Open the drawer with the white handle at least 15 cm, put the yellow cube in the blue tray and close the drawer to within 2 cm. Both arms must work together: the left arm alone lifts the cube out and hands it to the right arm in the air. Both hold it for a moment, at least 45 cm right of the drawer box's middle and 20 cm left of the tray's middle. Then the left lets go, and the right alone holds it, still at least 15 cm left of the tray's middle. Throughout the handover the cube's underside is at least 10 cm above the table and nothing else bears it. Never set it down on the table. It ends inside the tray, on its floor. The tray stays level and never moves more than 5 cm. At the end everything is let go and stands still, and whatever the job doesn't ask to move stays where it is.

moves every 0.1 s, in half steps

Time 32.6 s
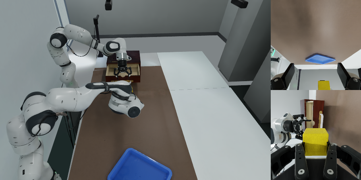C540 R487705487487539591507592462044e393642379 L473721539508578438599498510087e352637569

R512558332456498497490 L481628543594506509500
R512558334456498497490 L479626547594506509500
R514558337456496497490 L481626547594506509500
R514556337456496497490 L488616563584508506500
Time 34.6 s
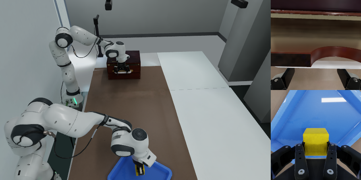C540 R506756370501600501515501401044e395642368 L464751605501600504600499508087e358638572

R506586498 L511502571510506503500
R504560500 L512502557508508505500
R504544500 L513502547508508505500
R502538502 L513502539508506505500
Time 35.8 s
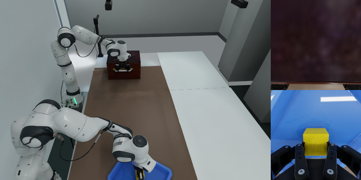C540 R506768370501600500515500401044e402645369 L466752613499600508600500505087e361639574

R504518504
R504514504
R506508504
R506500504
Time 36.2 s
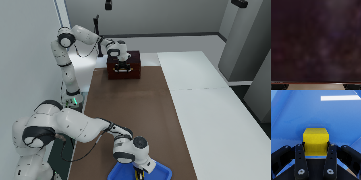C540 R506771370500600500515500401044e403646369 L466752613499600508600500505087e361639574

R506496504
R506494502
R504496502
hold
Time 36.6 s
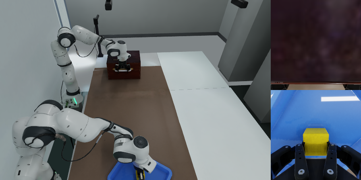C540 R507770370501600500516500401044e403646369 L466752613499600508600500505087e361639574

hold
hold
hold
hold
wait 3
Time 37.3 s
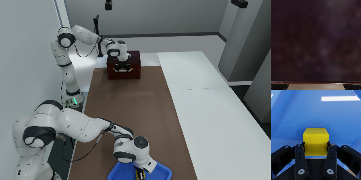C540 R507770370500600500516500401044e403646369 L466752613499600508600500505087e361639574

R498498498500500502536 L501498486
R500498498500500500536 L502498470
R500498498500500500536 L504470440
R500500498500500500526 L506442408
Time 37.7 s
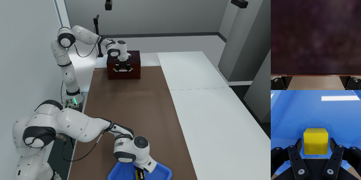C540 R507770370500600500516500401074e403646369 L467751611500600508600500504087e361638573

R500484498500500500513 L501416402
R500466498 L492394409
R498420498 L483404431
R496378498 L478424448
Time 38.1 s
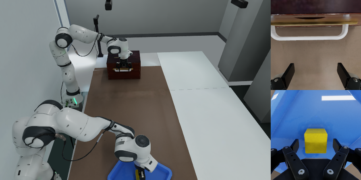C540 R508766371499600501516501401080e402645369 L470738603499600509600500503087e358638571

R492356497 L475456458
R488350497 L477480462
R484384495 L479492462
R484418493 L479496462
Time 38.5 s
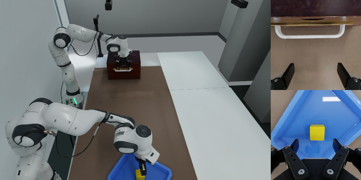C540 R508746371500600502516502401080e395642368 L469735602500600510600500503087e356638570

R487458489 L479494462
R489484489 L480494465
R491496489 L482494473
R491498489 L485496483
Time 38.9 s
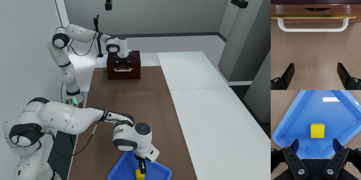C540 R508743372500600503516503401080e393641368 L468734598499600509600500505087e354638569

R491498489 L490500493
R491498489 L496502500
R491498489 L502504502
R491498491 L506504504
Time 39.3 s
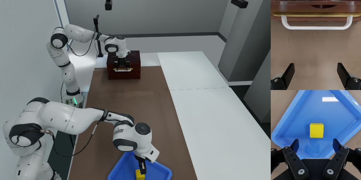C540 R508743371500600501517501401080e393641368 L466734597500600508600500505087e352637569

R490498495 L508502505
R492498497 L508502505
R492496499 L508502505
R494496502 L508502505
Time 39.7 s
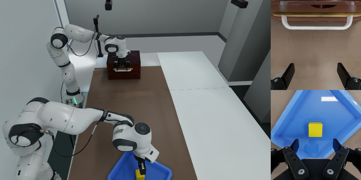C540 R507743370499600500517501401080e393641368 L466734597500600508600500505087e352637569

R496496502 L508502505
L508502505
L508502503
L508502503
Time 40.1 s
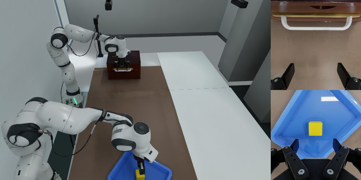C540 R506742370500600500516501401080e392641367 L466734597500600508600500505087e352637569

R502502502 L506502502
R504502502 L506502502
R504502502 L504500502
R504502500
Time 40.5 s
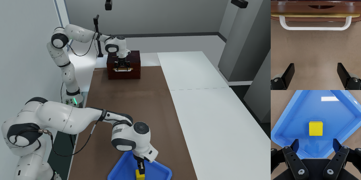C540 R506742370500600500516501401080e392641368 L467734598500600508600500505087e353637569

R504502500
R504502498
R504502498
R504502498
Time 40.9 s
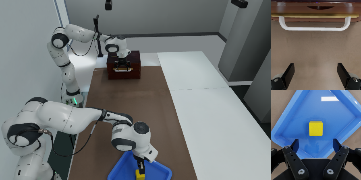C540 R506742370500600500516500401080e392641368 L467734598500600508600500505087e353637569

R504502500
R504502500
hold
hold
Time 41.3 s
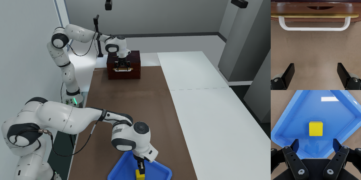C540 R506742370500600500516500401080e392641368 L467734598500600508600500505087e353637569

hold
hold
hold
hold
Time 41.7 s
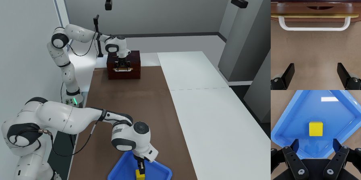C540 R506742370500600500516500401080e392641368 L467734598500600508600500505087e353637569

done
